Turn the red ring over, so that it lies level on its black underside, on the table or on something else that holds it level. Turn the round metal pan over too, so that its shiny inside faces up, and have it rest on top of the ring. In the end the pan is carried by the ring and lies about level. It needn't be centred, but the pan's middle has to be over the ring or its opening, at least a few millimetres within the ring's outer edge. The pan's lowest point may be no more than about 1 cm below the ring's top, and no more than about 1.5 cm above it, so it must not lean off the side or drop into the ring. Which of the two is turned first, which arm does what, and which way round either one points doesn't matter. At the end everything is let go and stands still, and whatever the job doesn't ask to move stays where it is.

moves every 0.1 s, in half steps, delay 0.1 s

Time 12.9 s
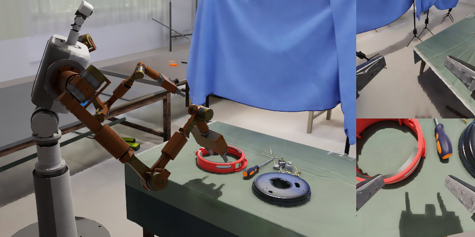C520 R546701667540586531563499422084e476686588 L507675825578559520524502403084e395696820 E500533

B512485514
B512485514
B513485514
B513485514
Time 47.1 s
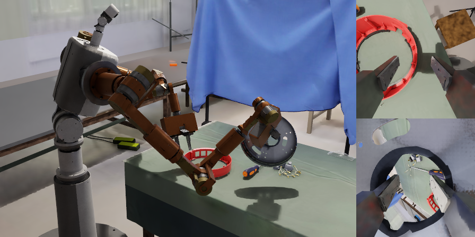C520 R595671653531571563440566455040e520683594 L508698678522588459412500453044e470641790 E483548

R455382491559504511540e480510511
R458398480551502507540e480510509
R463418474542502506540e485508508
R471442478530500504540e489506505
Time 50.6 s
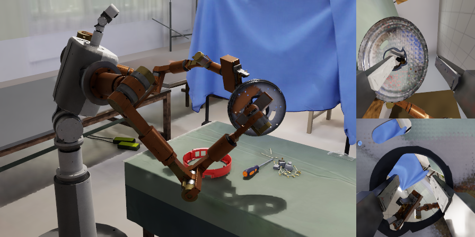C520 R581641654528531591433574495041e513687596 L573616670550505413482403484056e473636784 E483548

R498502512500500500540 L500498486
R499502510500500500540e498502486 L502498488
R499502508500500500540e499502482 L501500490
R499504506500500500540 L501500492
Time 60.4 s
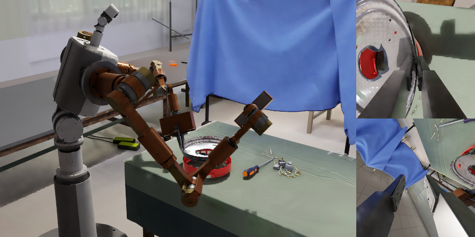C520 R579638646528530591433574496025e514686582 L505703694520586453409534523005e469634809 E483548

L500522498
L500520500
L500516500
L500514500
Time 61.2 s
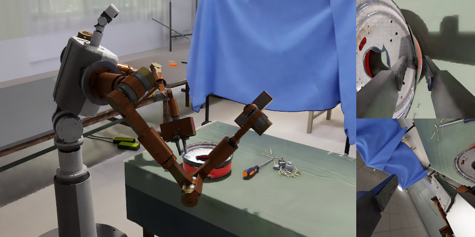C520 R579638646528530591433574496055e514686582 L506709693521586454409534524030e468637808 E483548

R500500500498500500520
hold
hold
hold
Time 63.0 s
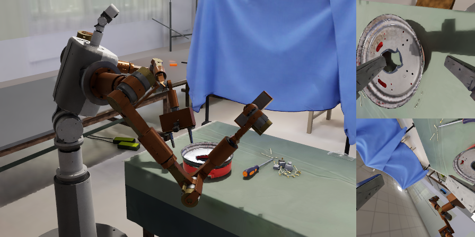C520 R579638646528531591433574495085e514686582 L505698695521586453410535524083e470631810 E483548

L500486502
L500488502
L500490502
L500492502
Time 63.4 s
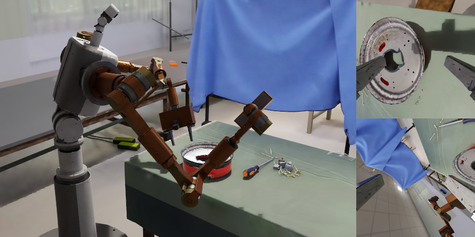C520 R579638646528531591433574495085e514686582 L505695695521586453410535524083e470629811 E483548

L500492502
L500492502
Re497500490 L500492502
Re497500490 L500494500
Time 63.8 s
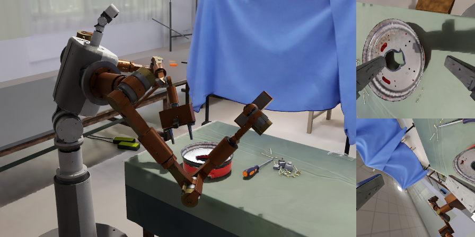C520 R579638646528531591433574495085e514686582 L505693695521586453410535524083e470628811 E483548

L500496500
L500496500
L498496500
L500496502
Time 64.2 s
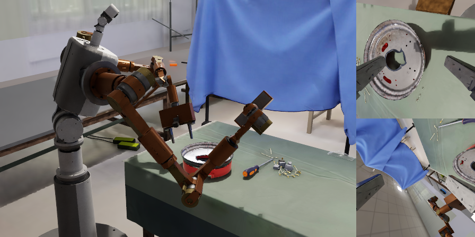C520 R579638646528531591433574495085e514686581 L505692695521586453410535524083e471628811 E483548

L500496502
L500496500
L500496500
L500494502
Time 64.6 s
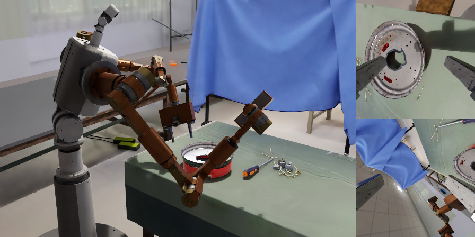C520 R579638646528531591433574495085e514686581 L505692696521586453409535524083e471627812 E483548

L500494502
L500496500
L500496500
hold
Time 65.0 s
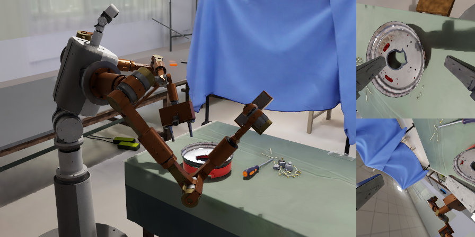C520 R579638646528531591433574495085e514686581 L505691696521586453409535524083e471627812 E483548

hold
hold
hold
hold
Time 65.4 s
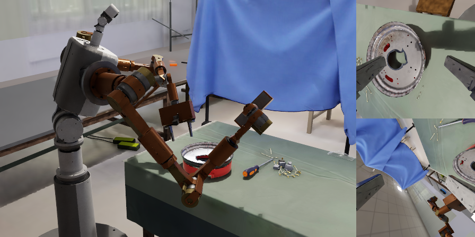C520 R579638646528531591433574495085e514686581 L505690696521586453410535524083e471626812 E483548

hold
hold
hold
hold
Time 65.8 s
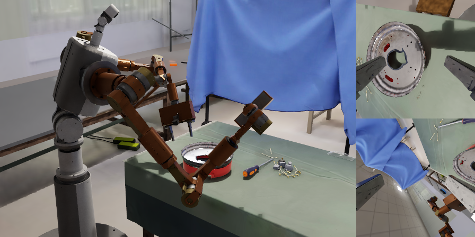C520 R579638646528531591433574495085e514686581 L505690696521586453410535524083e471626812 E483548

hold
hold
hold
hold
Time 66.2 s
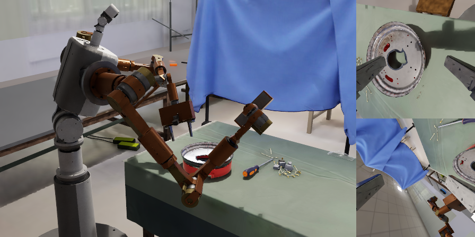C520 R579638646528531591433574495085e514686581 L505690696521586453410535524083e471626812 E483548

done
